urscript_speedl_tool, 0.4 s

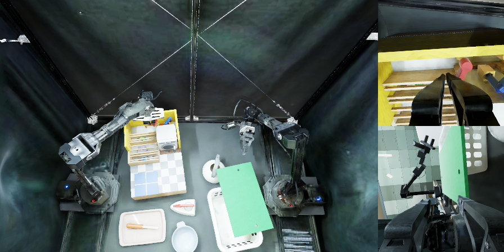R 276 1075 392, -24 13 -96, 2 99 13, 36. L -191 1061 540, -2 99 14, 99 0 12, 0. Camera 1244, 0 90 44, 100 0 0

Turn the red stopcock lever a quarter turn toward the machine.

speedl(in_tool([0.000, 0.000, 0.000, 0.00, 0.00, 0.00]), a=5) # right
rq_move(104) # right
speedl(in_tool([-0.018, 0.035, -0.001, 0.02, -0.28, -0.06]), a=5) # left
rq_move(255) # left
